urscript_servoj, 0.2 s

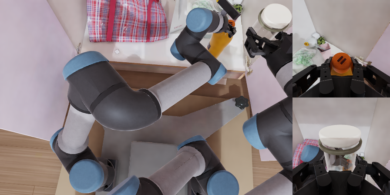R joints -234 -133 123 -129 -33 -35, 428 -261 568, 93 15 -35, 16 -99 -1, 61. L joints -226 -58 84 -166 -95 4, 653 -277 313, 47 -62 -63, -80 -60 0, 39. Camera 50 36 1042, 32 2 -95, 8 -100 0
servoj([-4.0832, -2.3287, 2.1393, -2.2588, -0.5733, -0.6024]) # right
rq_move(73) # right
servoj([-3.9529, -1.0194, 1.4579, -2.8982, -1.6630, 0.0737]) # left
rq_move(139) # left

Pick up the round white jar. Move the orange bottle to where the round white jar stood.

servoj([-4.0800, -2.3346, 2.1331, -2.2553, -0.5761, -0.6012]) # right
rq_move(193) # right
servoj([-4.0099, -0.8329, 1.1669, -2.8015, -1.7131, 0.1131]) # left
rq_move(255) # left
